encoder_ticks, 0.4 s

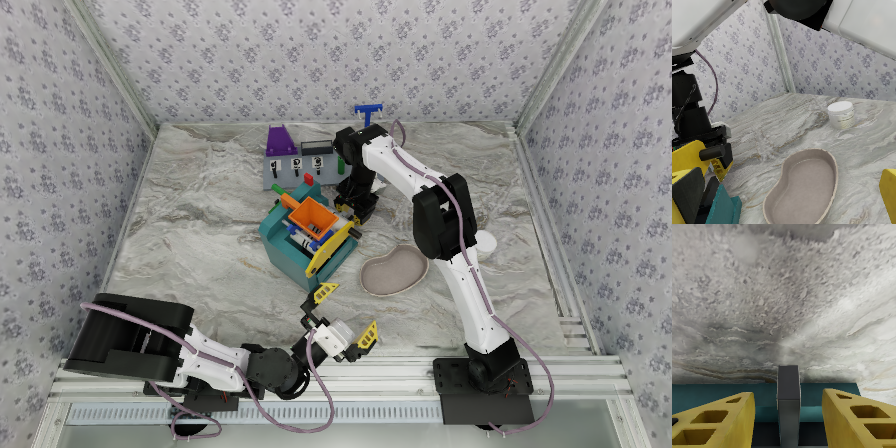R joints 30 142 127 -79 -14 69, 381 -37 47, -19 17 -97, -64 -77 -1, 33. L joints -97 90 15 79 -51 17, 99 -29 185, 71 -70 4, -67 -70 -24, 89. Camera -112 -3 855, 50 1 -86, 0 -100 -1
2395,3663,3490,1150,1893,2832,33,941,3074,2224,2944,1463,2245,89

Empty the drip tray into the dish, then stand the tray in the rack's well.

2392,3676,3481,1162,1887,2824,32,941,3074,2224,2944,1463,2245,90
